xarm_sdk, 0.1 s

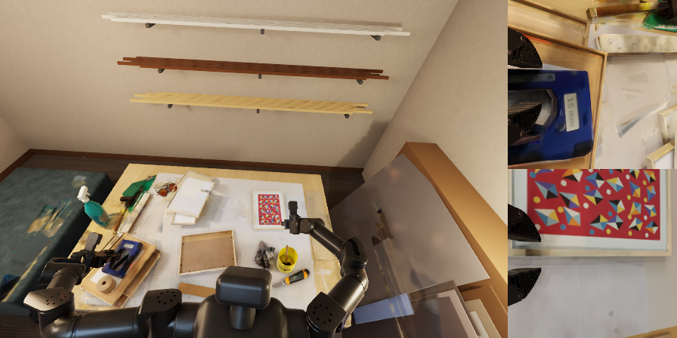R 602 -231 36, 53 3 -85, 6 -100 0, 31. L 328 698 85, 56 -11 -82, -20 -98 0, 42. Camera -122 -14 1241, 70 1 -71, 5 -100 4
right.set_servo_cartesian([601.9, -230.9, 35.9, 179.9, -31.8, 3.7])
right.set_gripper_position(247)
left.set_servo_cartesian([328.2, 697.7, 85.1, -179.7, -34.8, -11.8])
left.set_gripper_position(338)

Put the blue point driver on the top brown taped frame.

right.set_servo_cartesian([601.0, -230.1, 33.9, 179.9, -31.8, 3.7])
right.set_gripper_position(0)
left.set_servo_cartesian([328.3, 696.4, 82.7, -179.7, -34.9, -11.9])
left.set_gripper_position(463)
